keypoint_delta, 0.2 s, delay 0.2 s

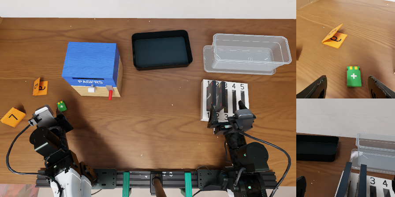R 261 605 178, -9 9 99, 99 -6 10, 91. L -356 679 170, -45 41 80, 88 1 48, 45. Camera 786, 0 95 32, 100 0 0

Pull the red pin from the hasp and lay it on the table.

R500500500500500500500500500 L543490500531508500531506521
